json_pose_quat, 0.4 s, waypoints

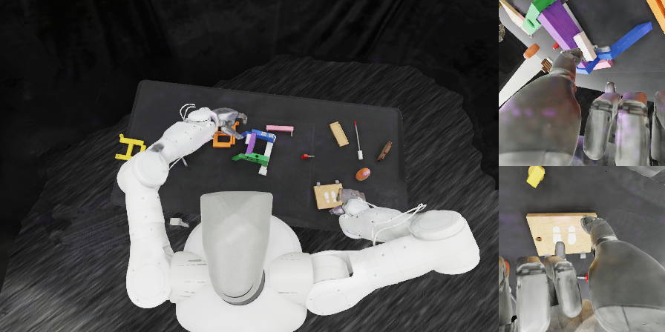R 258 -357 79, -13 8 -99, -85 50 15, 40, tips -49 -71 200, -46 -120 200, -24 -78 98, -3 -82 92, 18 -87 80. L 562 24 111, -18 -46 -87, 98 -15 -12, 57, tips -51 61 200, -51 129 200, -25 75 101, -5 78 96, 15 80 86. Camera 42 -27 1288, 30 1 -96, 2 -100 -1
{"right": {"position": [0.258, -0.357, 0.079], "rotation": [0.036, 0.494, -0.866, -0.069], "gripper": 0.040, "thumb": [-0.049, -0.071, 0.200], "index": [-0.046, -0.120, 0.200], "middle": [-0.024, -0.078, 0.098], "ring": [-0.003, -0.082, 0.092], "little": [0.018, -0.087, 0.080]}, "left": {"position": [0.562, 0.024, 0.111], "rotation": [0.120, 0.724, 0.640, -0.227], "gripper": 0.057, "thumb": [-0.051, 0.061, 0.200], "index": [-0.051, 0.129, 0.200], "middle": [-0.025, 0.075, 0.101], "ring": [-0.005, 0.078, 0.096], "little": [0.015, 0.080, 0.086]}}

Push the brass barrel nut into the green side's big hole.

{"right": {"position": [0.209, -0.397, 0.064], "rotation": [0.109, 0.477, -0.871, -0.034], "gripper": 0.043, "thumb": [-0.048, -0.071, 0.200]}, "left": {"position": [0.563, 0.024, 0.111], "gripper": 0.058, "little": [0.015, 0.081, 0.086]}}
